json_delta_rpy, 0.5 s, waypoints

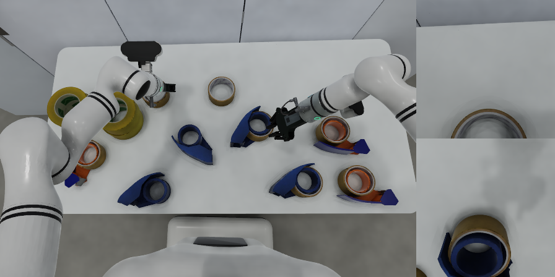R 363 -132 124, -8 43 -90, -98 -19 0, 13. L 521 194 69, 37 0 -93, 0 -100 0, 15. Camera 159 17 849, 24 4 -97, 1 -100 -4

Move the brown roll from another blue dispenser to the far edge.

{"right": {"position": {"x": -3.2, "y": 14.7, "z": -60.3}, "rotation": {"roll": 0.2, "pitch": 0.2, "yaw": -0.2}}, "left": {"position": {"x": -30.3, "y": -52.1, "z": 39.4}, "rotation": {"roll": 0.3, "pitch": 0.6, "yaw": -7.8}}}
